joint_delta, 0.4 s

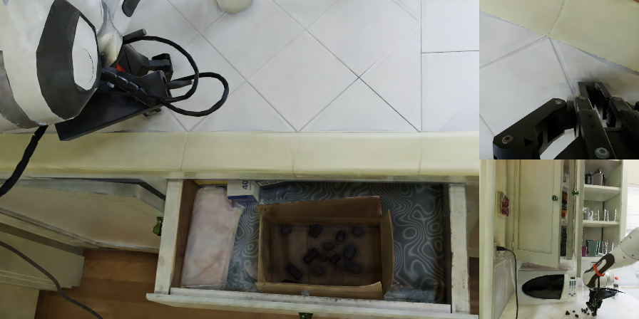R joints 1 23 -14 -113 8 136 -12, 596 -137 21, -1 0 -100, 12 99 0, 15. Camera 174 -311 711, 38 11 -92, -35 -90 -26

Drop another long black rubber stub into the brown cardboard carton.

R502464492495488472503485
